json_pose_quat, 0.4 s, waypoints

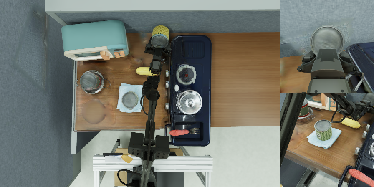R 535 -75 42, 94 -18 -30, -19 -98 0, 51. Camera 348 -10 748, -2 2 -100, -2 -100 -2
{"arm": {"position": [0.535, -0.075, 0.042], "rotation": [0.056, 0.803, -0.077, 0.588], "gripper": 0.051}}

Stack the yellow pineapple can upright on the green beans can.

{"arm": {"position": [0.533, -0.070, 0.039], "rotation": [0.051, 0.810, -0.070, 0.580], "gripper": 0.050}}
